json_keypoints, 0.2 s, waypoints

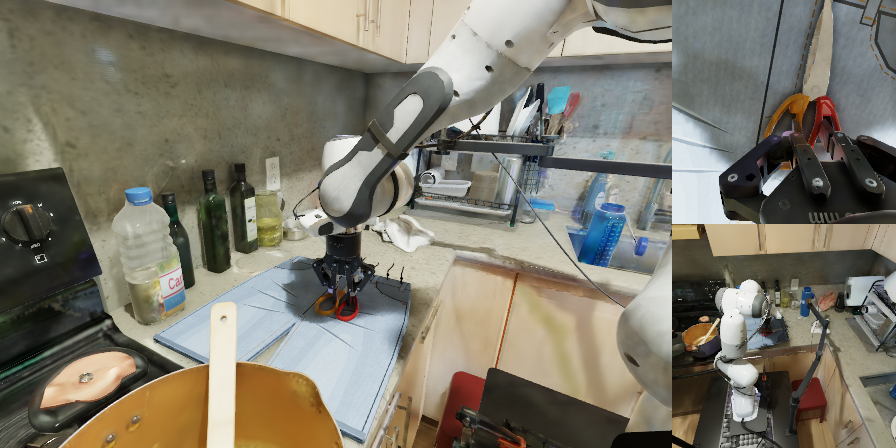R 497 -171 31, 0 0 -100, -97 -26 0, 26. Camera 201 372 432, 47 -81 -34, -86 -51 1
{"arm": {"points": [497.3, -171.0, 150.7, 519.2, -164.9, 30.6, 474.7, -176.8, 30.8]}}

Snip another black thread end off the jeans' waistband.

{"arm": {"points": [498.5, -170.4, 147.0, 526.6, -162.9, 27.0, 470.2, -177.6, 27.0]}}
